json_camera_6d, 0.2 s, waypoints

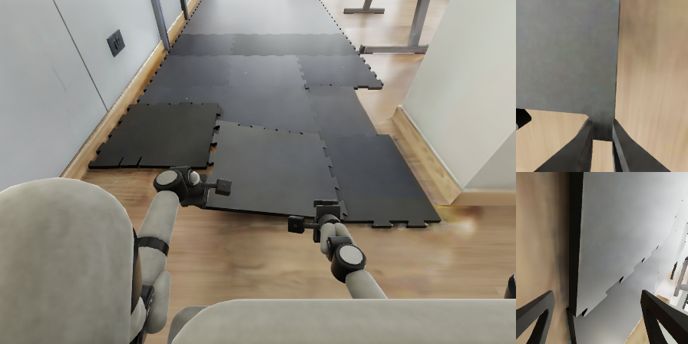R 192 133 785, 0 -11 99, -1 -99 -11, 74. L -177 101 809, 10 58 81, 0 81 -59, 15. Base. Camera 753, 0 -70 -71
{"right": {"position": [0.192, 0.133, 0.785], "rotation": [-1.000, 0.010, 0.005, -0.011, -0.994, -0.110], "gripper": 0.074}, "left": {"position": [-0.177, 0.101, 0.809], "rotation": [0.995, -0.056, -0.082, -0.002, 0.811, -0.585], "gripper": 0.015}, "base": [0.000, 0.000, 0.000]}

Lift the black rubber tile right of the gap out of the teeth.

{"right": {"position": [0.191, 0.133, 0.785], "rotation": [-1.000, 0.010, -0.004, -0.010, -0.994, -0.108], "gripper": 0.074}, "left": {"position": [-0.181, 0.089, 0.808], "rotation": [0.995, -0.068, -0.069, 0.016, 0.821, -0.571], "gripper": 0.000}, "base": [0.000, 0.000, 0.001]}
